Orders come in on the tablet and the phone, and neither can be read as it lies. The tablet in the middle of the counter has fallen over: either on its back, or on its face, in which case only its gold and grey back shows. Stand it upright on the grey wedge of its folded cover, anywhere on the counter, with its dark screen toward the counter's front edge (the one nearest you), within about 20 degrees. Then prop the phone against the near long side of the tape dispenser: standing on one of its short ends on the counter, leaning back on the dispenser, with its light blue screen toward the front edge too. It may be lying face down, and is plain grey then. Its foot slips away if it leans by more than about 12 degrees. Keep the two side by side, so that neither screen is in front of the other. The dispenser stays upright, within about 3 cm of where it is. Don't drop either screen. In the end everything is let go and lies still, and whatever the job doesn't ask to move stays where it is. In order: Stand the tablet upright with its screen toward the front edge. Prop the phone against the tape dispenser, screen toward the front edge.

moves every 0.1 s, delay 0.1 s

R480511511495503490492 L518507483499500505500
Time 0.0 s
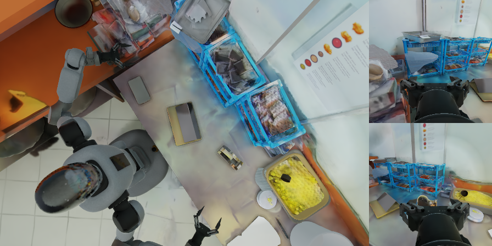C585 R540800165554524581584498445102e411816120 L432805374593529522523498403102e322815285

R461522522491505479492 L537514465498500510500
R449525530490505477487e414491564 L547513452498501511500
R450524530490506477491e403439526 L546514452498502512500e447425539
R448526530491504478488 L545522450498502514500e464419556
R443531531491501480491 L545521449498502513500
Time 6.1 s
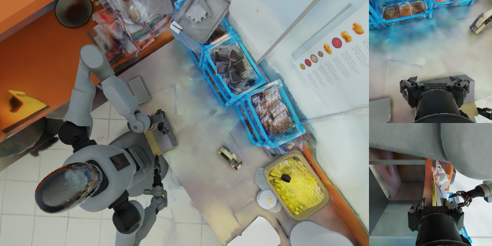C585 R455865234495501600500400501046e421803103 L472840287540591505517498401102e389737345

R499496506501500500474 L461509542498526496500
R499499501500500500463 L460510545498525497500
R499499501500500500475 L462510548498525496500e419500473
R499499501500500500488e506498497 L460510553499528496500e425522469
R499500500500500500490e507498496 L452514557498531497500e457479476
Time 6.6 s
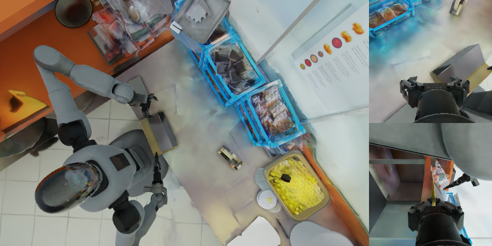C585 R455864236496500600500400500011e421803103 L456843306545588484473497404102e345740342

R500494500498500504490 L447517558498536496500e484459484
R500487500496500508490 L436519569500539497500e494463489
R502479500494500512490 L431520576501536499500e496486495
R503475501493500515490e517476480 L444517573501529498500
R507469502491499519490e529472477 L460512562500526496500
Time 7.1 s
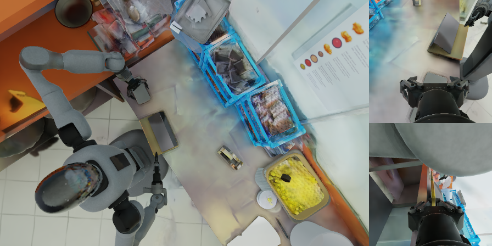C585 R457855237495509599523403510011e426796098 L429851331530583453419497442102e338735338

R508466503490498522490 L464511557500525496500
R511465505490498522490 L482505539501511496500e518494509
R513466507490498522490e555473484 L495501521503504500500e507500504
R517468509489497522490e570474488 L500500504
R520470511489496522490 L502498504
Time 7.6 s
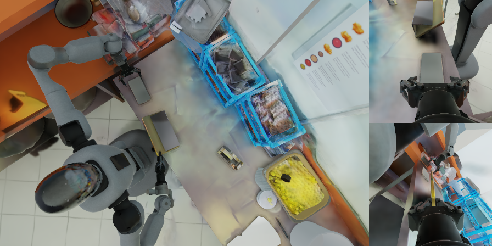C585 R465840240486525596562427529011e447785092 L422853342525582448410500456102e340741340

R523473512489496522490 L501499503
R526475513489496522490 L501499503
R529479515488497521490 L501498503
R533482516488497521490 L501499503
R537486518489497521490 L500499502
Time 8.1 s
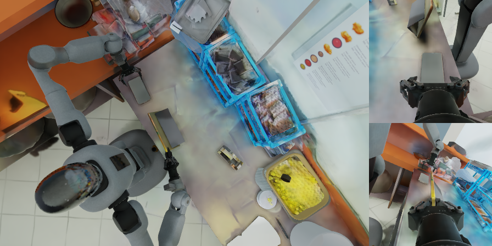C585 R479830246467536587583467545011e474786100 L422853343525582449410500456102e340741340

R540489519489497521490e530545538
R542493522488498522490 Le504495501
R542495523487498523490 Le504494501
R541498523488498522490
R540500523488498521490
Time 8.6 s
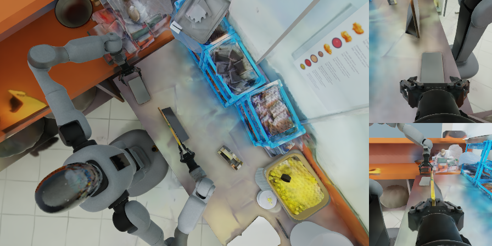C585 R497829256446538576584514553011e491802122 L421853343525582449410500456102e340740340

R535502521489498519490
R532503519490499516490
R526504516491499514490
R522505514492499512490e527486528
R516504510494499510490e524482519
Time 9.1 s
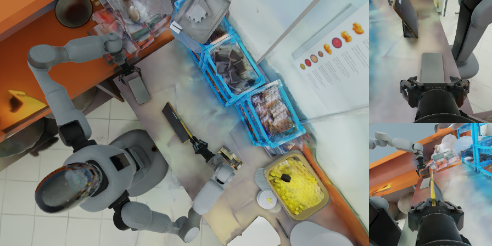C585 R509831265435534567575543551011e503805141 L422853343525582449410500456102e341740340

R513503506495499507490
R507501502498500504490
R503499500
R502499499
R502499499
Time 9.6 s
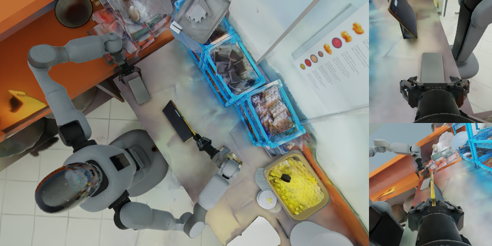C585 R511832266433533566572547550011e508802146 L422853343525582449410500456102e341740340

R501499498
R501499499
hold
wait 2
R500499500500500500515 L502512497
R500500500500500500515 L504524494
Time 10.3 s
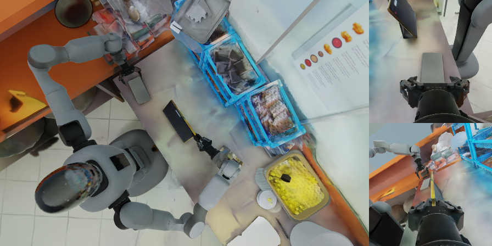C585 R511832266433533566572548550017e508800145 L423856343526582449410501455102e343740341

R502500499500500500529 L501527492
R502501497500500500521e509484495 L501523493499499501500
R512497488500500500518e512476490 L501517496
R522496477498500499509 L500513498
R525489475500502499510 L500507499500500500468e501505501
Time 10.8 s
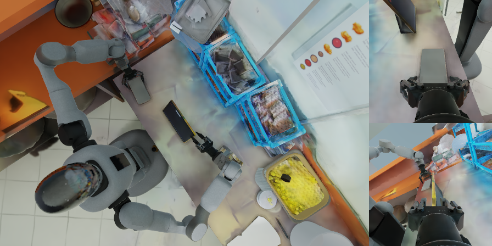C585 R515829262432532566572548551046e510795141 L424865340526582449411500455102e348739343

R521486476502503499507 L499502499500500500468e496505499
R508482481505506499513e494483469 L499484499500500500477
R496478486507509499510e487483459 L499466499500501500484
R484480486507509499517 L508457488497500499484
R480477489509509499512 L512458478495500499483
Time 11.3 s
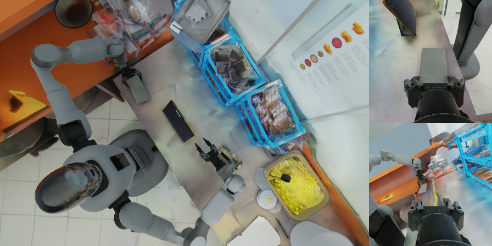C585 R518816253444523579580541545066e505786125 L424853338525581447411498454088e340744340

R479476490509509499518 L516458464492501498490e476525490
R479475490509509499513 L519457457490500498490e482526492
R479475489509509499518 L521456454489500497490
R479476489509509499512 L520457454489501498490
R479477490509510499518 L518458453489501498490e501497501
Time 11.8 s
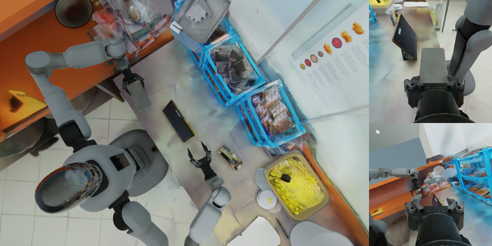C585 R511801249461507592588531535091e495776108 L433831317528569433411492454088e334748337

R479477491509510500513 L517459456490501499490e502495501
R484489494504504500508 L519461454489501498490
R491500497 L520464456490501499490e518469507
R498501499 L524469457489501499490
R499502500 L527474459489502499490
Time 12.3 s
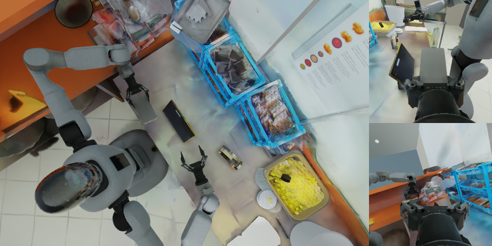C585 R506796247466502594590529532101e491767102 L444812297530555422411487456088e341739340

R499502500 L531479461489502500490
R499502500 L534482462488501500490
L539487464488501499490e551490511
L542492467488500499490
L547495468488500499490
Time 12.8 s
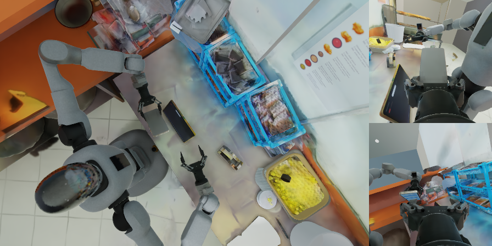C585 R506796247466502594590529532101e491767102 L467803276530534411410478461088e370729345

L550498470487501499490
L553500471487500499490
L554502472488500499490
L555501472488500498490
L555500472487500498490e554537492
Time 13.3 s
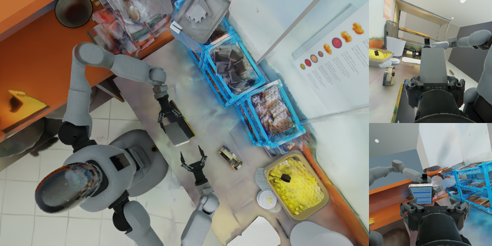C585 R506797247466502594590529532101e491767102 L495803260531511405410472468088e398735345

L532501485493500499490e528526495
L510501498
L502498503
hold
L499498499
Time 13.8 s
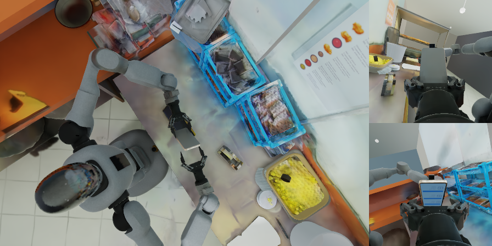C585 R506797247466502594590529532101e491767102 L500803258531507405410471468088e407742344

hold
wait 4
R496501511
R492501522
R489499526
R490498525
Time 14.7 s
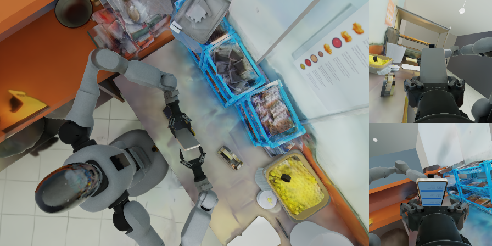C585 R504798254467503594590529531101e492772104 L500803258531507405410471469088e407742344

R492498520
R493498514
R497499507501500500469
R499499503501500500469
R500499501500500499477
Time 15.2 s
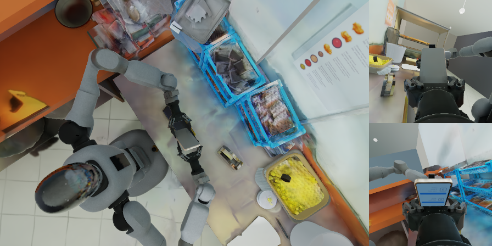C585 R501798260466502594590529532087e493778107 L500803258531507405410471468088e407742344

R501499500500500500483
R501499500500500500483
R501499500500500500483
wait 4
L500500500500500500515
L500501500500500500515
L500501500500500500513
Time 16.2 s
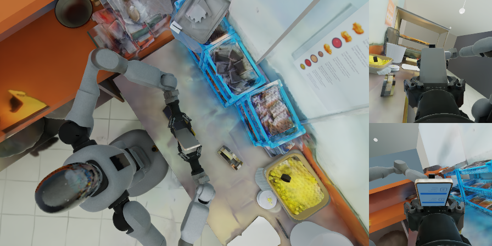C585 R501798260466502594590529532088e493778107 L500802258531507405409471469099e407742344

hold
hold
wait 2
R505498488500501499490 L496500516
R510497476499502499490 L491498531501499501500
R522510471492509499490 L491500540508494503500
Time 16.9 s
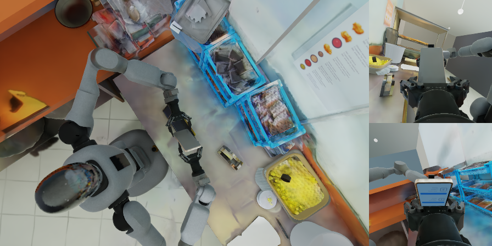C585 R504796255468502595591529530088e492771105 L498802263531507405410470469101e402739345

R529521471486515499490 L491499537515491504500
R533528470483518498490 L489495533520488506500
R535530471481520497490 L487497531523487507500
R535532471480521498490 L486495529523487507500e445470495
R533531471481521498490 L486496528523487508500e450477493
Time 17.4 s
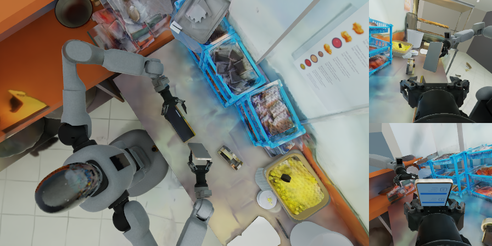C585 R526811239507535593595527483088e486745098 L493803285549549428426479436101e381725345

R534531471481521498490e495465503 L491496513513493504500
R534531471480520498490e499478504 L496497499
R534530472481520498490 L498503499
R534528474482520498490 L499501501
R530526481485517498490
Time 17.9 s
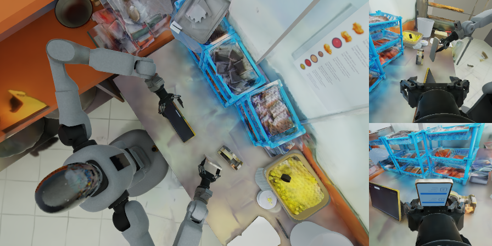C585 R546828223541564565580509441088e486743098 L491802287550555433428483432101e372721344

R528523489488514498490
R523522499492509499490
R521519507497505499490
R520518511500503499490
R518518513
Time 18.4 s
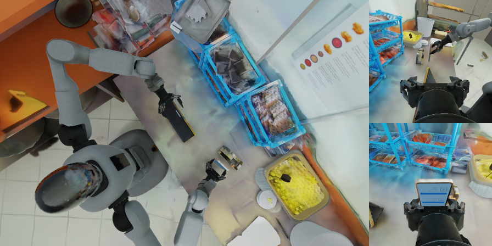C585 R557839224550569553573501431088e489764100 L491802287550555433429483432101e372721344

R511511508
R505504502
R502500499
hold
hold
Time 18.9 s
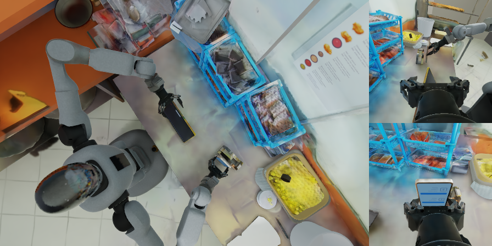C585 R559841225550569553572501431088e490773103 L491802287550555433429483432101e372721344

R504504503499499500490
R507508506499498500490
R507509507
R505509504500499501490
R502508502e505497503
R502507500e505493502
